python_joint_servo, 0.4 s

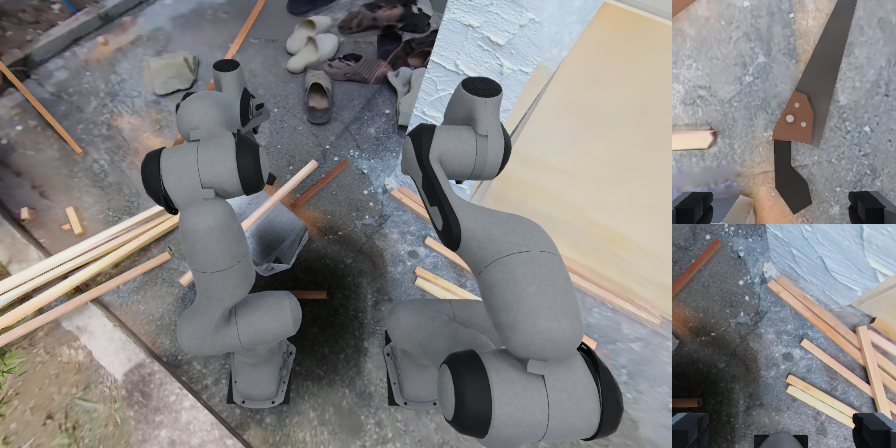R joints 0 -43 0 -146 -1 103 45, 327 -225 408, 0 -1 -100, 0 -100 1, 78. L joints 12 27 -4 -105 4 132 11, 637 321 179, 0 3 -100, 65 -76 -2, 76. Camera -193 34 1156, 47 -2 -88, 1 -100 2
right.servo_j([-0.003, -0.746, -0.006, -2.551, -0.012, 1.805, 0.778])
right.gripper.move(0.078)
left.servo_j([0.209, 0.468, -0.065, -1.835, 0.077, 2.304, 0.185])
left.gripper.move(0.076)

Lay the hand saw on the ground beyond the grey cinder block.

left.servo_j([0.217, 0.442, -0.072, -1.879, 0.036, 2.317, 0.212])
left.gripper.move(0.078)
